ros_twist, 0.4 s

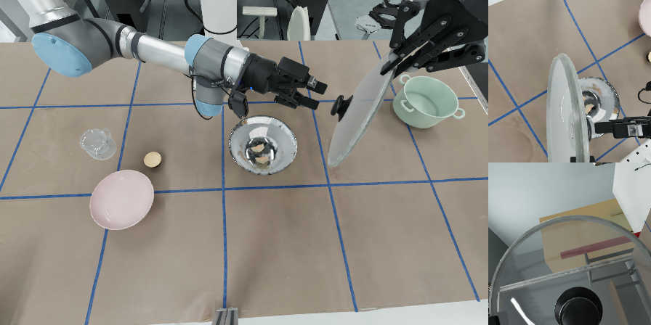R 539 218 425, 51 86 2, -20 14 -97, 68. L 586 288 547, -13 -20 -97, -49 -84 24, 13. Camera 857 24 807, -41 6 -91, 6 100 3

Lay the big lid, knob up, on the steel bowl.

right_twist: {linear: {x: 0.013, y: 0.020, z: -0.001}, angular: {x: 0.00, y: 0.00, z: 0.00}}
right_gripper: {position: 0.070}
left_twist: {linear: {x: 0.000, y: 0.000, z: 0.000}, angular: {x: 0.00, y: 0.00, z: 0.00}}
left_gripper: {position: 0.000}
